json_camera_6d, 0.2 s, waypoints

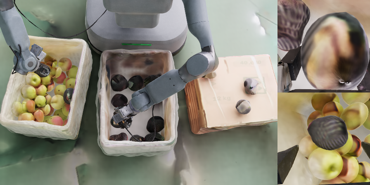R -518 -125 1841, -7 5 100, 87 49 3, 98. L -111 156 1876, -42 40 81, -53 -84 14, 75. Camera 1924, 2 -34 -94
{"right": {"position": [-0.518, -0.125, 1.841], "rotation": [0.484, -0.872, 0.079, 0.873, 0.487, 0.032], "gripper": 0.098}, "left": {"position": [-0.111, 0.156, 1.876], "rotation": [-0.739, 0.371, -0.563, -0.528, -0.837, 0.142], "gripper": 0.075}}

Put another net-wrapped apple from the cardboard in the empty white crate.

{"right": {"position": [-0.519, -0.124, 1.846], "rotation": [0.482, -0.873, 0.080, 0.874, 0.485, 0.036], "gripper": 0.098}, "left": {"position": [-0.111, 0.156, 1.880], "rotation": [-0.738, 0.372, -0.562, -0.529, -0.836, 0.141], "gripper": 0.034}}
